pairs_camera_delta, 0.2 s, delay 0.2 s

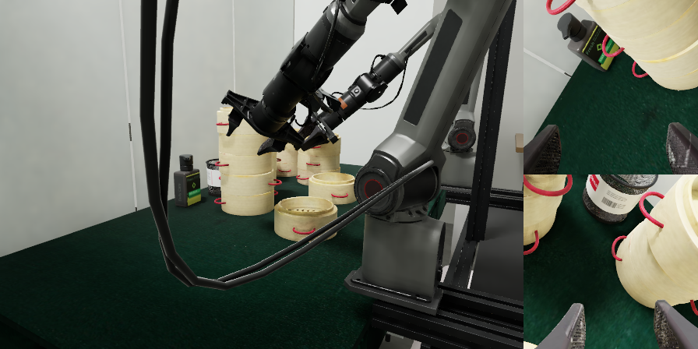R 111 -91 1052, -76 62 21, -23 -56 80, 43. L -28 -69 741, -46 38 80, 83 50 24, 64. Camera 289, 0 -98 -22

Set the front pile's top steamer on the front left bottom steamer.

R: position x=+25 y=-35 z=+29 rotation rx=+0.7 ry=+13.7 rz=+2.4 grip=-1 | L: position x=+34 y=+39 z=-19 rotation rx=+2.9 ry=+10.8 rz=+0.0 grip=-1
